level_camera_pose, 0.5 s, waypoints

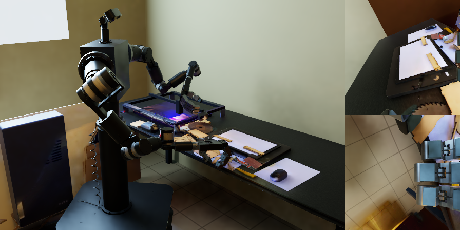R 233 877 1620, 2 99 -12, -86 8 50, 19, tips -110 -68 129, -98 -98 122, -69 -109 122, -47 -128 116. L 185 694 2150, 93 35 -7, -7 -2 -100, 114, tips -111 42 144, -161 174 130, -135 196 130, -110 216 121. Camera 894, 0 34 94, 100 0 0
R558719655502599488414508550019t500500500i500500500m500500500r500500500 L546674788593535493493498400114t500500500i500500500m500500500r500500500

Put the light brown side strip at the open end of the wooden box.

R563712662486594468404495528018m500499500 L546674787593535493493498400114i501499500
